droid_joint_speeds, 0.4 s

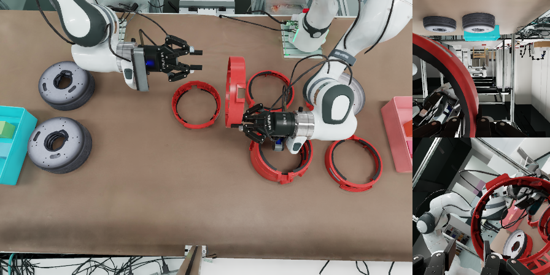R joints 18 0 17 -127 113 118 -74, 431 -2 445, 2 100 -1, 50 -1 -87, 41. L joints 12 29 -30 -107 -90 109 -45, 588 113 352, -3 -100 0, 100 -3 2, 16. Camera 881 24 1056, -33 0 -95, -1 100 0

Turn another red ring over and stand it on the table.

[0.00, 0.00, 0.00, 0.00, 0.00, 0.00, -0.01, 0.53, 0.01, 0.01, -0.02, 0.00, 0.01, 0.01, 0.00, 1.00]
